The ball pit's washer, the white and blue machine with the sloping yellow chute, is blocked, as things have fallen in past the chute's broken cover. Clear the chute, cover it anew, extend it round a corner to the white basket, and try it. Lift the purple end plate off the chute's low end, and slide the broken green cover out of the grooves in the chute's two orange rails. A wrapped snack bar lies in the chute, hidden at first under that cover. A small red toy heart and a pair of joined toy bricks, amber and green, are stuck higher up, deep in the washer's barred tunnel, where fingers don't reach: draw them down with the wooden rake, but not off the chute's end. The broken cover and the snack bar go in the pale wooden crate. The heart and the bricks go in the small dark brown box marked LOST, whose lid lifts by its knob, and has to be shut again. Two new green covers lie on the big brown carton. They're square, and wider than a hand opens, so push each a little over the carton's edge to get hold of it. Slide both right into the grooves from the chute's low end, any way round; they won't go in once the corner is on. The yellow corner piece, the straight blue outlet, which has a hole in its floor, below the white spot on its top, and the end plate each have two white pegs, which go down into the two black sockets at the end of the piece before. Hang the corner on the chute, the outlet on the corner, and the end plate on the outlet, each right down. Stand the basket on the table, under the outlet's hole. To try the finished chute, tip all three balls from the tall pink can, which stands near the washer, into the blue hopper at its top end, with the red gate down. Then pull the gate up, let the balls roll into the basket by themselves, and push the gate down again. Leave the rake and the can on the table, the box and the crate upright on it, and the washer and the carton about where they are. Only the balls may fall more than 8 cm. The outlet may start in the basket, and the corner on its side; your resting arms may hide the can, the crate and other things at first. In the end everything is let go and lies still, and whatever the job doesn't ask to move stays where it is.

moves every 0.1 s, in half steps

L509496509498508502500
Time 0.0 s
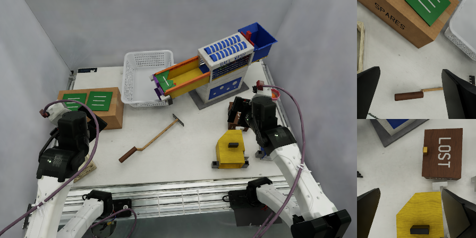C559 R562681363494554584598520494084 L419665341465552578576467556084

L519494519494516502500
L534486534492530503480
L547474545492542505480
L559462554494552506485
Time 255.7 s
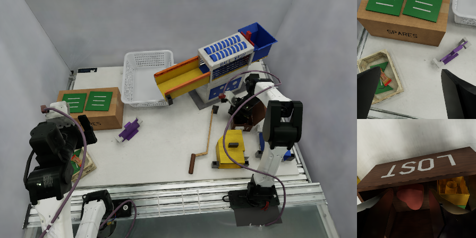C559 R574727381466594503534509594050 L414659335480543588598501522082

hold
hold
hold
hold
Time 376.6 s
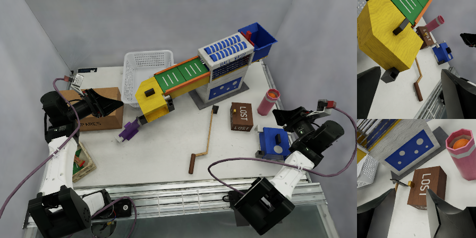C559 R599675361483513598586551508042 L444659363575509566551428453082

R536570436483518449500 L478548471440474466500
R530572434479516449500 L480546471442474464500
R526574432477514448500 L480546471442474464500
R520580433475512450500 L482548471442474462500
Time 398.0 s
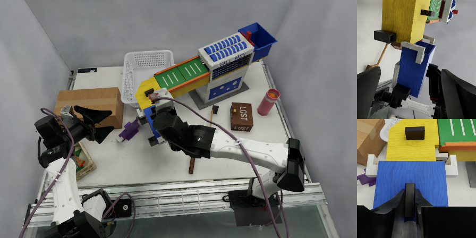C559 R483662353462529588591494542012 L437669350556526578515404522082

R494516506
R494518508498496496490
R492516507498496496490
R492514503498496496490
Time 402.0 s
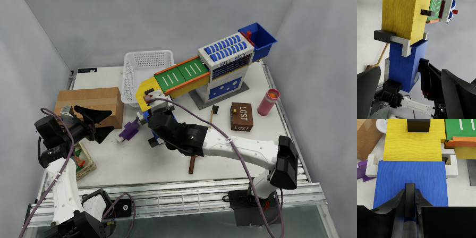C559 R481669355463535586590489543012 L437669350556526578515404522082

R500542504
R500540502
R502540504
R504538504500500502490
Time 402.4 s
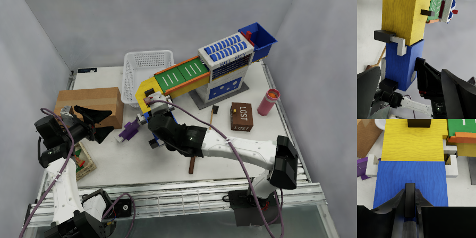C559 R481672356463535586590488543012 L437669350556526578515404522082

R504534504
R504534502
R506526502
R504522502
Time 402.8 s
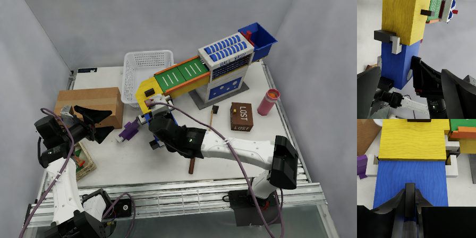C559 R481675356463535586590488543012 L437669350556526578515404522082

R504518500
R504512502
R504510502
R504510500
R504510502
R504510502
R504512500
R504510500
R504510500
R504510500
R504510500
R504510502
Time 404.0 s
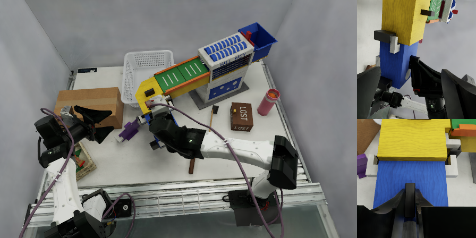C559 R481676356463535586590488543012 L437669350556526578515404522082

R504508500
R504506500
R504506500
R502506500
R502506500
R502506500
R502506500
R502506500
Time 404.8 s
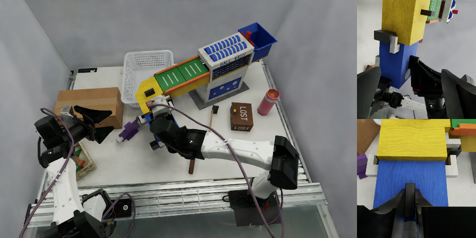C559 R481676356463534586590489543012 L437669350556526578515404522082

R502506502
R502506500
R502504502
R502504502
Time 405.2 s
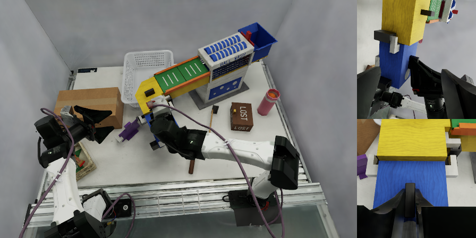C559 R482677356463534586590489543012 L437669350556526578515404522082

R500502500
R498500498
R498500498500500500530
R498500498500500500530
R498500498500500500527
R502506496
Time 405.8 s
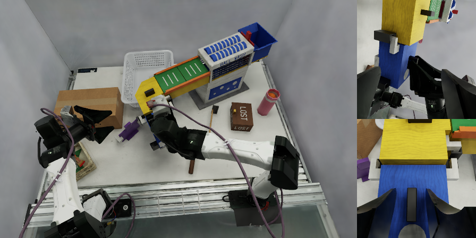C559 R481676356462533587590491543041 L437669350556526578515404522082

R504508496
R504508496
R504508496
R507490490
R507470484498498494500
R514454471498498494500
R519438459
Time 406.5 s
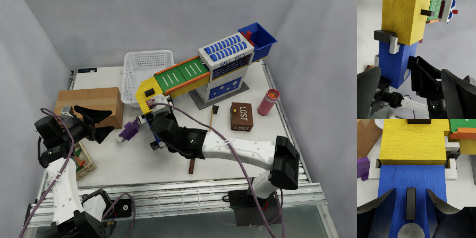C559 R481673355462533586590490543041 L437669350556526578515404522082

R523438455
R527446458
R526470476498506496500
R521486487498508494500
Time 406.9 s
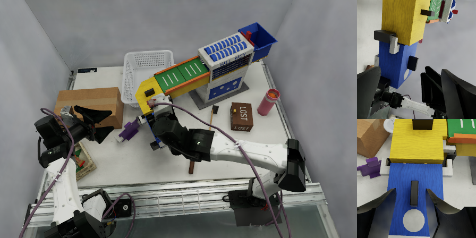C559 R482666350459532585589492545041 L437669350556526578515404522082

R516496493498506494500
R514494495498506494500
R510492495498504496500
R510492495498504496500
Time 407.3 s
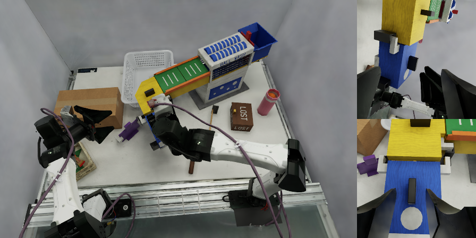C559 R483667350460533585589490545041 L437669350556526578515404522082

R508490495
R508490495
R508490495
R508492495
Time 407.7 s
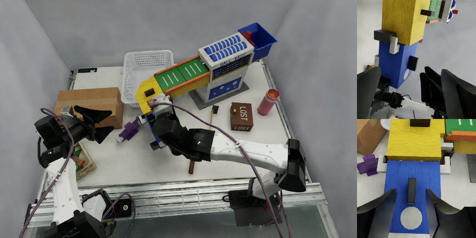C559 R483666350460534585589490545041 L437669350556526578515404522082

R508492495
R508492495
R508492495
R508492495
R508492495
R506494496
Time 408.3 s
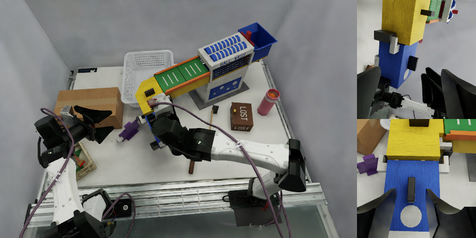C559 R484665349461534586589490544041 L437669350556526578515404522082

R504498498
R504500500
hold
hold
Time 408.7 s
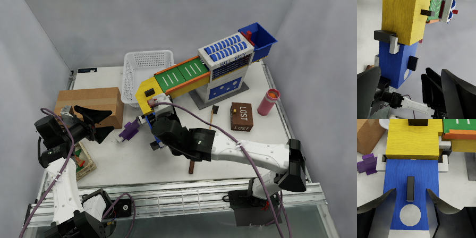C559 R484665349462535586589490544041 L437669350556526578515404522082

hold
R515488485498502504500 L502506500505504508500
R526478470493504510500 L502512502511506515500
R546476477485506521500 L504522506518512525460
R561478492478510533500 L501532508526514536460
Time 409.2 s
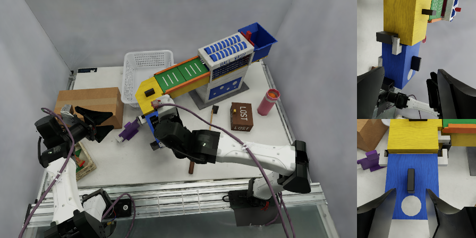C559 R487662345461535585590496543041 L437670350557526578521404517058

R565494512471512540540 L501540512529516542470
R561522522467512542540 L499544512533516546500
R551550523464508538532 L499552514533516546500
R537562518462504538505 L497556514533516548500
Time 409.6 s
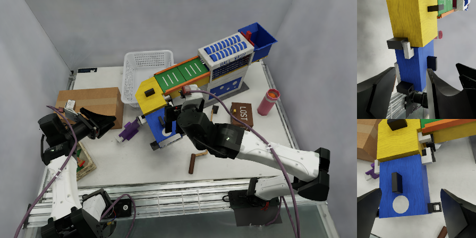C559 R497658349461535585592519535081 L438672352559526577538408502042

R531554514461502542500 L497556514533516548500
R529544512463500546500 L495552514535516548500
R528534508467500550500 L495552516535516548500
R526528506469500552500 L495552516535516548500
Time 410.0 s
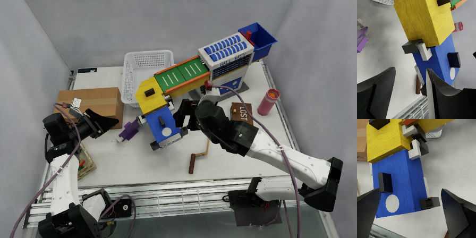C559 R507664353458541581587544523082 L438678354560526576558420482042

R522526501469500554500 L495552516535516548500
R520524499469498554500 L495550516537516548500
R520524497471498554500 L493550516537516548500
R520522493471498554500 L493548516537516548500
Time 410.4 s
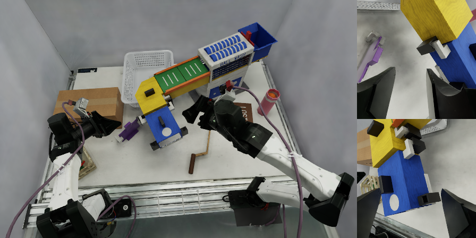C559 R514666354452541578574566511082 L438683356561526575570439464042

R521520489471498554500 L493548516537516546500
R521518487472496556500 L495546516537516546500
R521516483472496556500 L495546518537516546500
R521518481472494556500 L497546520537514546500
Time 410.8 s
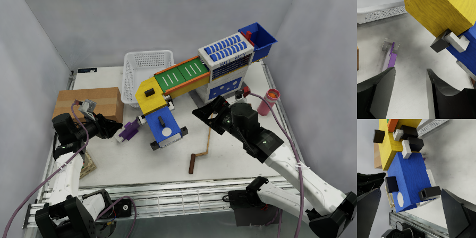C559 R522668353447538576556583498082 L438688358562526574577461449042

R519514477474494556500 L499548522537514546500
R520514475474492556500 L500554526537514546500
R512514475479490549500 L502554526532512540500
R503510478484490539500 L502552526526508532500
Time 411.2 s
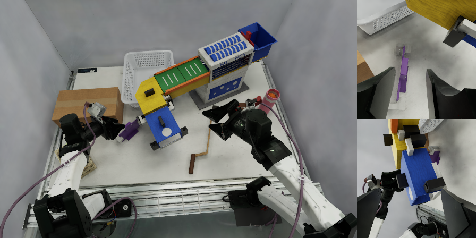C559 R528669351441532574534593486082 L439694362563527573577485438042

R495510482488488529500 L503544522521504523500
R493510486491488521500 L503536518517502519500
R497512492493490516500 L501528512513500515500
R496514494495492512500 L501526510509500511500
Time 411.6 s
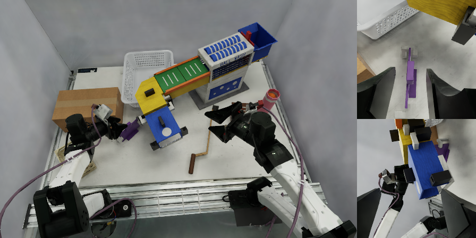C559 R528669349437529572524596483082 L440697365563526573576497435042

R496516494495492510500 L502528506506498506500
R496516494495492510500 L504532504
R498516496495492510500 L506534502
R498516498497492508500 L506530502
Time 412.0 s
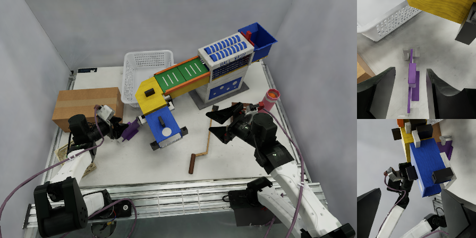C559 R529669348436528571520596481082 L441699366563526573576500435042

R496518498498492506500 L504526500
R494516498500492504500 L500522498
R494516498500494502500 L498520496
R494516500500494502500 L498518494
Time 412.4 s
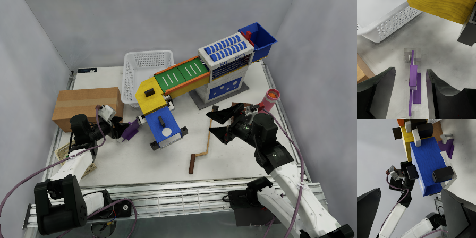C559 R529669348435527571519596480082 L441700367563525573576501435042

R494516500500494502500 L501520492
R494518500500494500500 L501520492
R494518500500494500500 L501520492
R494518500500494500500 L501520492
R494518500500494500500 L501520492
R494518500500494500500 L501520492
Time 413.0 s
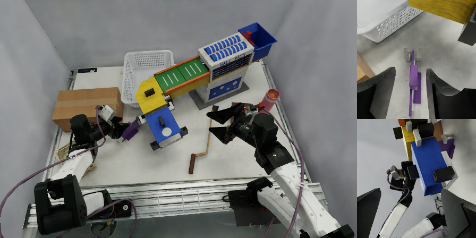C559 R529669348435527571518596481082 L441700367563526574576501435042

R494518500500494500500 L501518492
R494516500 L500512496
R496508502 L500504498
R498504502
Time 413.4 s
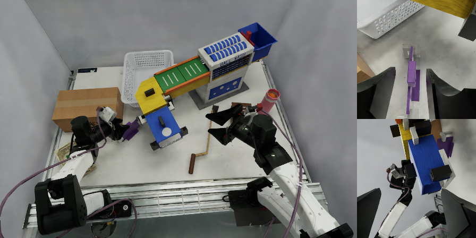C559 R528670347433527570518596480082 L441702366562526574576500436042

hold
R500504502
R502504504
R502504504
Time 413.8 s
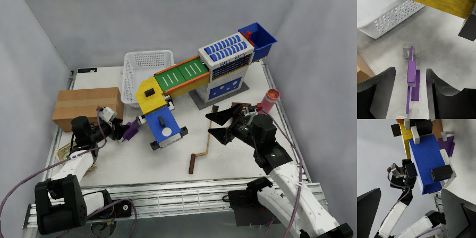C559 R528670347433526569518596481082 L441702366562527574577500436042

R502504502
R500504502
R500506502
R500506502
R500506502
R500504502
R500504502
R500504502 L500500500502502502500
R500504502 L500498500
R500504502
R500504502
R500504502
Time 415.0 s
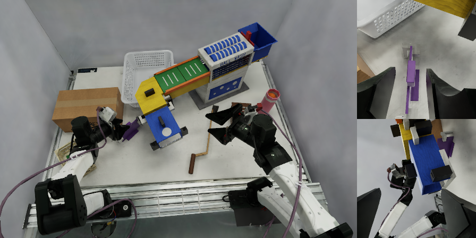C559 R528670348433527569518596480082 L441702366562527574577499436042

hold
hold
hold
hold
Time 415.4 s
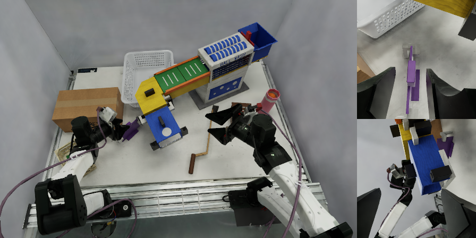C559 R528671348433527569518596480082 L441702366562527574576500436042

L506510506
L511520511
L515528517
L513530519
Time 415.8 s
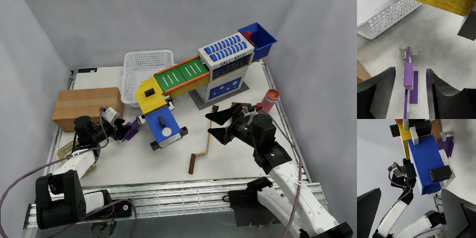C559 R528671348433527569518596481082 L443705367564527572575500434042

L507524518
L501512514
L501510514502494498500
L501510512502494498500
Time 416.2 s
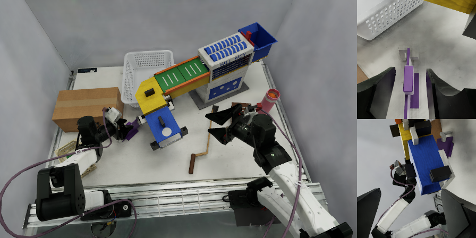C559 R528671348433527569519596481082 L444707369564527572575501434042

L503516512
L503518510
L501514510
L499510508
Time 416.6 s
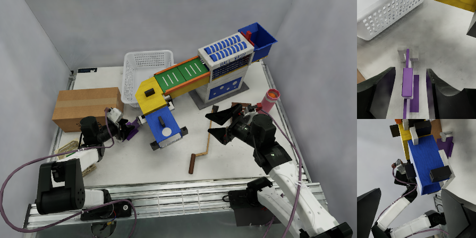C559 R528671348433527569519596481082 L445709370564527572575502434042

L500506506
L498504504
L498504504
L498506502
